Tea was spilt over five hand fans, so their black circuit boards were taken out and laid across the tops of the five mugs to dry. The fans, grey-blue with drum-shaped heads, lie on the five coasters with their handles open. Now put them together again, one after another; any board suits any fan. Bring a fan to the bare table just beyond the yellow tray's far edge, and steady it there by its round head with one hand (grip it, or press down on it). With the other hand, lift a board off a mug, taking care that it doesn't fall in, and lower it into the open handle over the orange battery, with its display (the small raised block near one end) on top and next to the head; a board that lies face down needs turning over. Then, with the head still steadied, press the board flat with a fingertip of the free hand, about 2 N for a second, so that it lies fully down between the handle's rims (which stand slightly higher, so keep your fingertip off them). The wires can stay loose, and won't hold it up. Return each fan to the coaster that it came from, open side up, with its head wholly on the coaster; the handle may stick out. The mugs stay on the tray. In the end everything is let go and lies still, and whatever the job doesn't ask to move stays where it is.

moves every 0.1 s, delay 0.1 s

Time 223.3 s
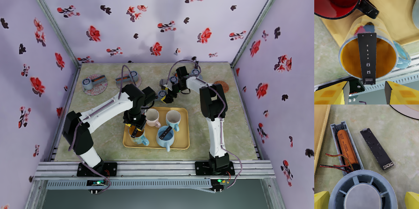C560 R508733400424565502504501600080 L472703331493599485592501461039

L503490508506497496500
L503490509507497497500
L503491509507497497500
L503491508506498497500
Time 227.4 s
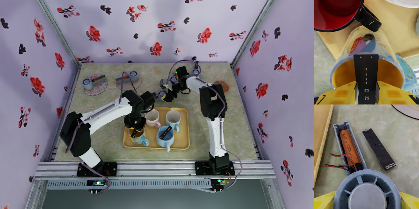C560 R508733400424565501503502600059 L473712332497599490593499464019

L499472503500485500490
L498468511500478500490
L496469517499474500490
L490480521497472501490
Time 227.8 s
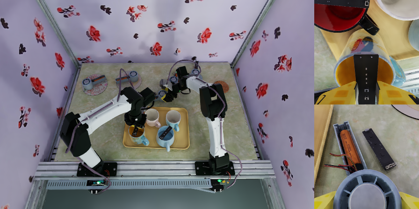C560 R508733400424565501503502600059 L474706335500600493597498476019

L489490522495471503490
L491496525494472503490
L493499526493472503490
L493498527494472502490
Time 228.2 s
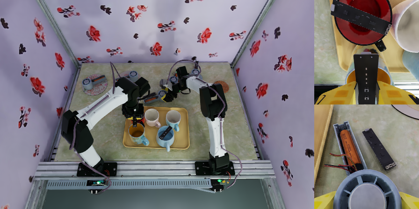C560 R508733400424565501503502600059 L471702345502600495600498504019

L494497527494471501490
L494496526494471501490
L495497526494471501490
L495498526493471500490
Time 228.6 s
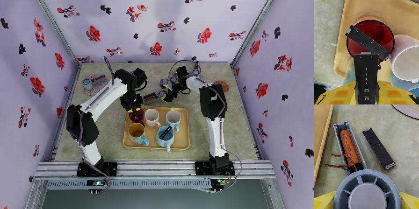C560 R508733400424565501503502600059 L470700355504600496595497531019

L494499525493471500490
L494499525494471499490
L494499525495472499490
R500486499 L495499522495474499490
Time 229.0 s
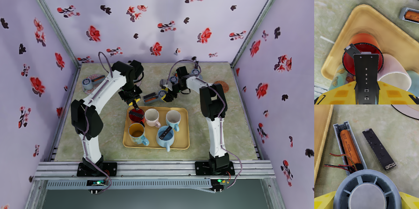C560 R508733400424565501503502600059 L468699366506600498583496556019

R500471499501500500490 L496501521495476498490
R499460500 L496502516495479498490
R497449500504502502490 L496502519496477497490
R493438503508504505490 L496502523497475497490
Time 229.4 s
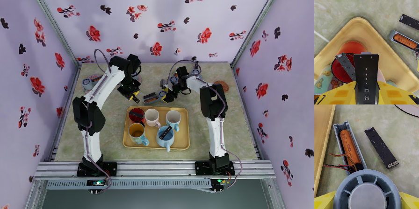C560 R509732399425566499504505600059 L467697373509600502568493573019

R486431504513507508490 L496501527498473496490
R481433502515510510490 L495503529498472495490
R470447501514512511490 L496508528497472495490
R458457501513514512490 L497512530496472496490
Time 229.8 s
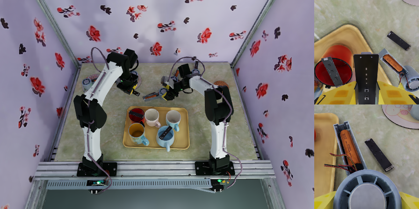C560 R508721396424564508512502599059 L465696382511599508547488587019

R454469503511515511490 L501526528493472497490
R455473505510516511490 L503538525491473498490
R467468513511513510490 L502536516491479499490
R475473517511512509490 L504539514492483499490
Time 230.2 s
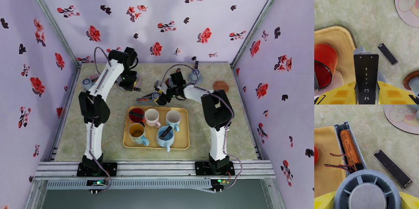C560 R498725390424563516524505597059 L465702389510599506524492597019

R478480519510510508490 L506541513494486499490
R479490516509509507490 L506546512493487500490
R479490513508506507490 L505544508492490500490
R481495512507503505490 L506543505494492500490
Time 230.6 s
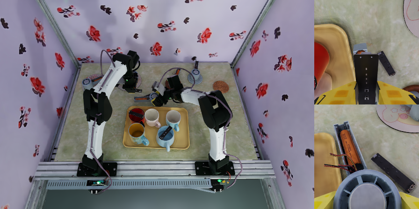C560 R495726391425561524534505594059 L466710392509600503511496599019

R485500513505502504490 L506539503495494500490
R488503512504501503490 L506535502497495499490
R488502512504501502490 L506529504498496499490
R488498512505500503490 L506527503498497499490
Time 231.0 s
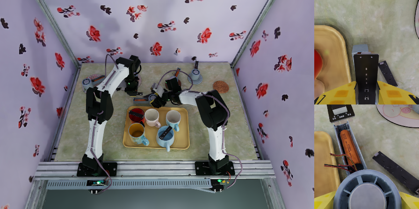C560 R493731390426563524536508593059 L466719392508600500505499600019

R487494512506500503490 L506522503
R487494512506499503490 L506522502
R487496512505500503490 L506522500497498499490
R487498511504500502490 L506522500497498499490
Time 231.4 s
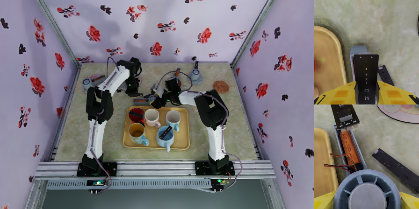C560 R493733391426563524537508593059 L466723393509600502503498600019

R488500510503500502490 L506523499497498500490
R489500510503500501490 L506520498497499500490
R489500509503500501490 L506517498497500500490
R490500508503499501490 L506514498497500499490
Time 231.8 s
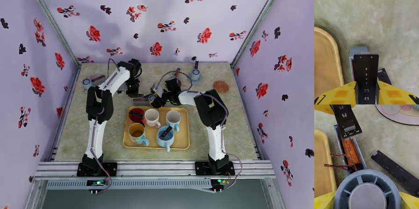C560 R493733392425562524537508593059 L467725393509600502501498600019

R490500508503500501490 L506514497496501499490
R490500508503500501490 L505514497496501500490
R490500508503499501490 L505513496496501500490
R492500506 L505513496496501500490
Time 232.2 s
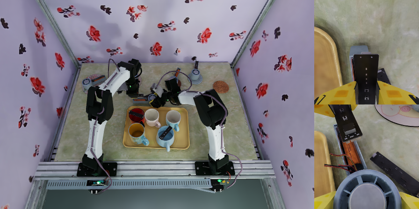C560 R492733392425561525536507593059 L467725394509600502501497600019

R494500503 L504510497497500500490
R496500502 L502505498
R496500502
R497500501
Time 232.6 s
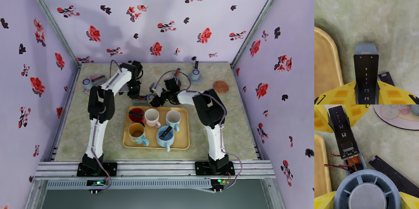C560 R491733393424561525536507593059 L468729393508600499501500600019

hold
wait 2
L503501501499500499490
L506502501
L508504501498500499490
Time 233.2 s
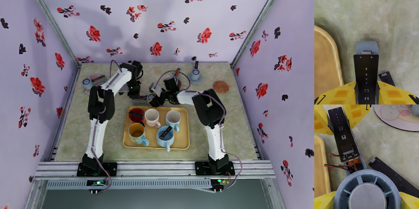C560 R490733393425561525536506593059 L468729393509600499501501600019

L509503502498500499490
L509502503
L507501501
L504500499
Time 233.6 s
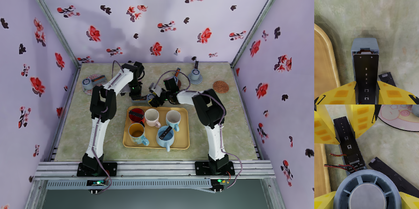C560 R490733393425561525536506593059 L470731393510599497501503600019

L503498500
L502498500
L502498500
L502498500
L501497500
L501497501
L501498500
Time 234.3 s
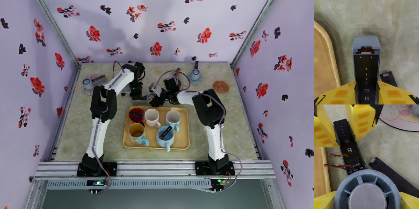C560 R490733393425561525536506593059 L471732393510599497500503600019

hold
L499500497
L499500497
L499500498
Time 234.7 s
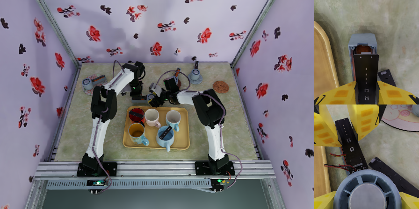C560 R490733393425561525536506593059 L471731393510599498501502600019

hold
hold
hold
hold
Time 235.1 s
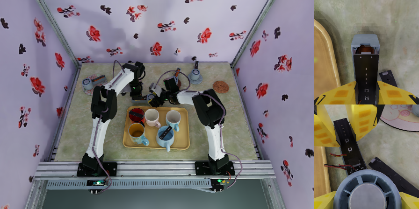C560 R490733393425561525536506593059 L471731393510599497501503600019

hold
hold
L500501500
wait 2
L500501500499500500514
L500501500499500500512
L500501500499500500510
hold
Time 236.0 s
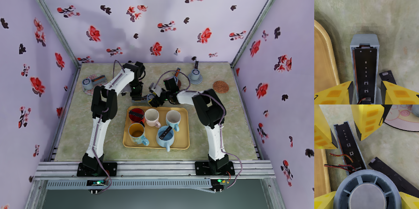C560 R490733393425561525536506593059 L471732393510599496501504600030

hold
hold
L499499500500500500469
L499499500500500500469
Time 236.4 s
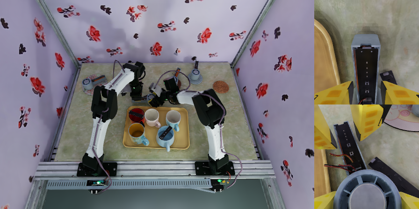C560 R490733393425561525536506593059 L471731393510599496501504600021

L499500500500500500489
hold
L499502500
L499505500
L499506499499500500500
L499506499
L499507499
L499508499
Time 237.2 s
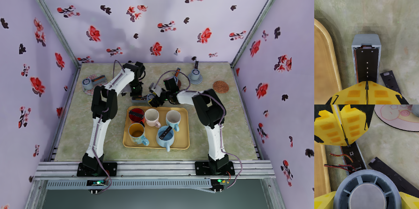C560 R490733394425561525536506593059 L472732393510599496501504600000

L498508499
L498509499498500501500
L498510499
L498510499
L498508499
L498509499
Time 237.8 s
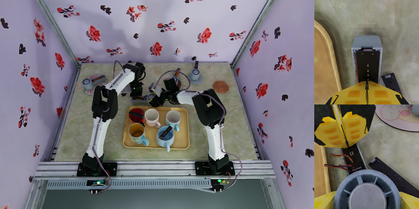C560 R490733394425561525536506593059 L471733393510599495501505600000

L498510499
L498511499498500501500
L498512498
L498513498
L500500500500500500500
hold
hold
hold
L500502500
L500502500
L500502500
L500503500
L500502500
L500502500
L500502500
L500502500
L500502500
L500502500
L500502500
L500502500
L500502500
L500502499
L500502500
L500502500
L500502500
L500502500
L500502500
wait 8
L494488500500503502500
L487474500500506503500
L485468500500507504500
L479457498501511505540
L472452496500513507540
L464449494500515509540
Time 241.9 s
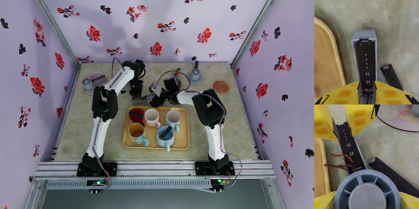C560 R490733394425561525536506593059 L471727393509599494508505600026

L469457495501511508540
L470470491500512509540
L471478488500513510527
R500485500 L472477491502513509511
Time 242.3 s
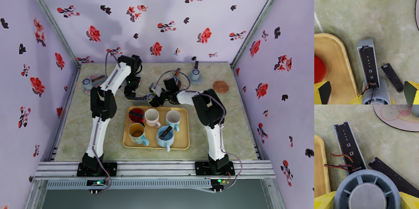C560 R490733394425561525536506593059 L465720393504600494518505598085

R500470500500501500490 L472476491503512509500
R500456501 L473470494505511507500
R500453501 L477466497506509505500
R500440502505503503490 L477465499508509505500
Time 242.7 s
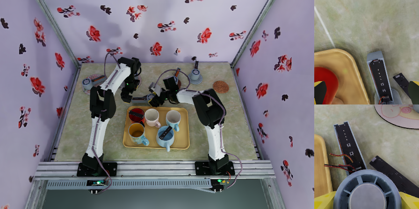C560 R491732393426563523537509593059 L461722390497600491529510595092

R499426504509504505490 L476467498508510506500
R497422506511505506490 L476469498508510506500
R500418507513507507490 L477468502510511505500
R504418509513509507490 L476468504511511505500
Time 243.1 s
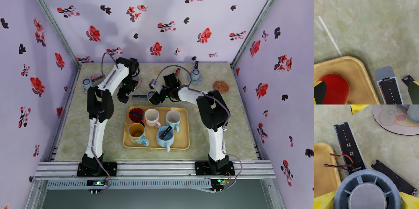C560 R491723393427563526540509591059 L457720388493599491537512592092

R508424508512509507490 L477469505511511505500
R517427511512512506490 L477469505511511505500
R525427516513515507490 L476471502510512506500
R527431517514515506490 L476472500508511506500
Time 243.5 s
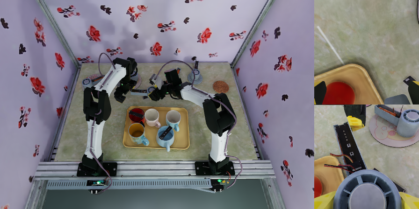C560 R492711392427561531544508589059 L453718388490599497545507589092

R538435521514518506490 L474472498507511507500
R549440527515522506490 L472473495506511508500
R546448528514521505490 L474476493504509508500
R548450532514522505490 L473476492503508508500
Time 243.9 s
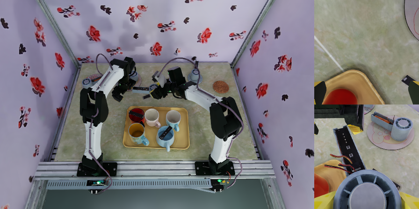C560 R496703391428559536550508586059 L451717389489599504553502585092

R553454534515523505490 L472474492504509508500
R550460524514520505490 L473471494507510507500
R546463517513517505490 L475467498509510506500
R547463518513517505490 L477465504512511505500
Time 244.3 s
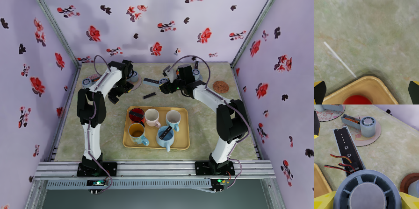C560 R511700398438558552567505574058 L446718385485599501560509580092

R549463520514517505490 L477467507513511505500
R547463518515516504490 L478470506513510505500
R548463518515516504490 L478470507513511505500
R549462518515517504490 L478470508514511505500
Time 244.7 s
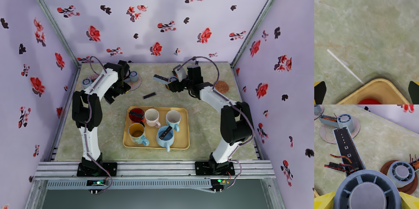C560 R524701402446558561577505564058 L442716383483598505567508574092

R547461518516516504490 L479469509514511505500
R549461518516517503490 L478469509514511505500
R550461517516517502490 L478469509514511505500
R548461516516516502490 L479470509514510505500
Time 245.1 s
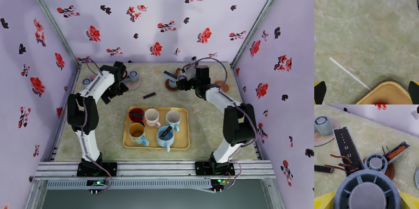C560 R537701406455556569585504552058 L438715382482598510574507566092

R550462516516517502490 L479469509514510505500
R551463516516517501490 L479469509515511505500
R548463515516516501490 L479469509515510505500
R550465516516517500490 L479468509515510505500
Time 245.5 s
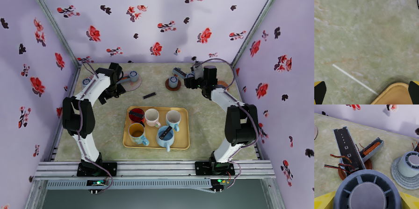C560 R551701410466555576592504539058 L434714381482597515581506559092

R551469516516517500490 L479468510515510505500
R550472515515517500490 L480469510515510505500
R552474516515517499490 L479469509515510505500
R552477516514517499490 L480468510515511504500
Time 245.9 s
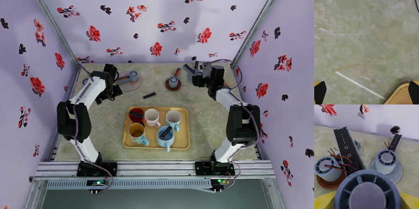C560 R563701413477552582597503526058 L430713380482596521586505551092

R550479516513517499490 L481468510515510504500
R552482516512517498490 L481468510516511504500
R554482517511518498490 L483469509516511503500
R552478517512517498490 L484469509515511502500
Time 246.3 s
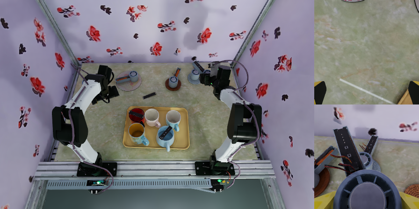C560 R576701416488550586599502512058 L425711379482595527590505543092

R554474518513518497490 L485468511516511502500
R555467520514518497490 L486469511516512502500
R553463522515517496490 L487470510516511502500
R554467522514518496490 L486469511516512502500
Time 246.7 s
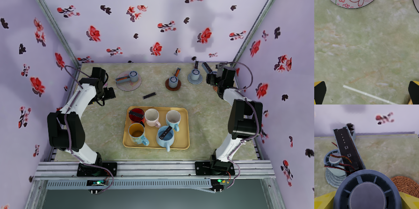C560 R589706418501551586600502498058 L421710378484593532594504535092

R554474521512518496490 L486468511517513502500
R547477517511516496490 L488469511516511501500
R539489514508513496490 L491470512516511501500
R531496511506511497490 L494471513517511501500
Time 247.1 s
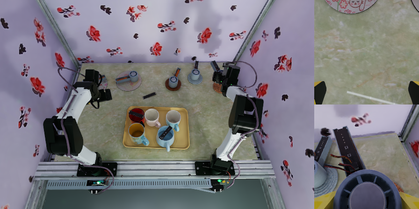C560 R600709422512552585599501485058 L417710377488592537597502526092

R526500512505510497490 L494473513517511502500
R524495511506509497490 L495472513516509502500
R522490510506508497490 L495473515516507502500
R520485511507507496490 L495475515516506502500
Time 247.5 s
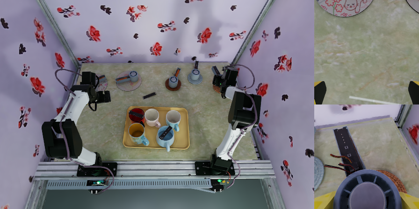C560 R603719422516558580598501480058 L417710377492591541598501517092

R519483511507506496490 L495477513515506502500
R518485510506505497490 L495476513515505501500
R517485509506505497490 L495473515516504501500
R517484508506505497490 L495472515516504502500
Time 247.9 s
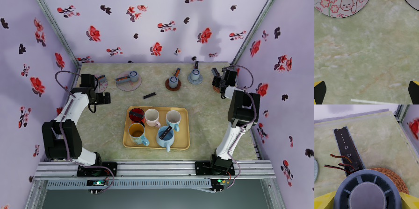C560 R604723422517560578598501478058 L416713377494590543599500513092

R516484508506505497490 L495471514515503502500
R516485507505505497490 L495472514515503502500
R516486507505505497490 L495472514515503502500
R516485507505505497490 L494472514514502502500
